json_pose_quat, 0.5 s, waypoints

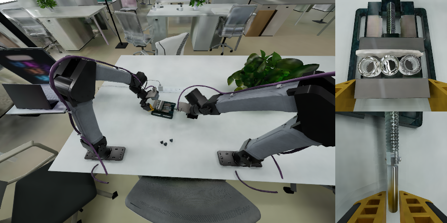R 271 -112 34, 48 20 -86, 88 -19 44, 11. L 320 119 38, -14 -63 -77, -98 21 0, 80. Camera -79 2 554, 55 4 -83, 4 -100 -2
{"right": {"position": [0.271, -0.112, 0.034], "rotation": [0.082, 0.729, 0.630, 0.255], "gripper": 0.011}, "left": {"position": [0.320, 0.119, 0.038], "rotation": [0.266, 0.590, -0.732, 0.213], "gripper": 0.080}}

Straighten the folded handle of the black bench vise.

{"right": {"position": [0.268, -0.120, 0.027], "rotation": [0.091, 0.733, 0.629, 0.243], "gripper": 0.036}, "left": {"gripper": 0.078}}
